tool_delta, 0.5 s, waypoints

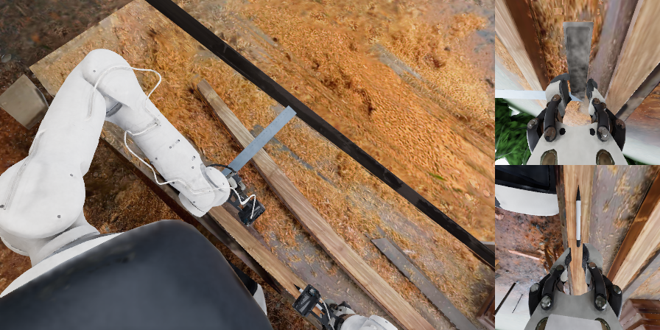R 209 983 -143, -18 98 12, 64 2 77, 20. L -46 1016 198, 22 95 21, -70 30 -64, 29. Camera 1071, 0 97 26, 100 0 0

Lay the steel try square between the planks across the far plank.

R500500500500500500501 L527505511501499496471
